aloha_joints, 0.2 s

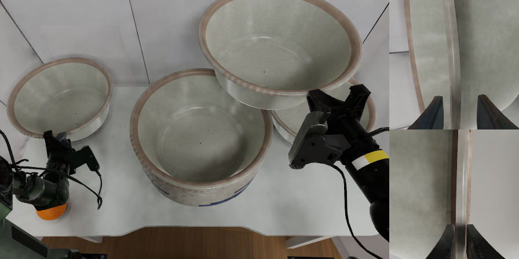R joints 15 45 -43 0 9 -89, 289 -215 440, 96 25 -12, 12 3 99, 7. L joints 17 104 -17 0 -63 89, 356 421 133, 88 32 -35, -33 -12 -94, 25. Camera -5 -2 804, 51 2 -86, 2 -100 -1
[0.292, 1.811, -0.297, 0.008, -1.097, 1.560, 0.25, 0.263, 0.789, -0.751, 0.003, 0.158, -1.547, 0.07]

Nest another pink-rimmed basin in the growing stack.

[0.292, 1.811, -0.297, 0.008, -1.097, 1.560, 0.25, 0.390, 0.758, -0.761, -0.004, 0.217, -1.544, 0.00]
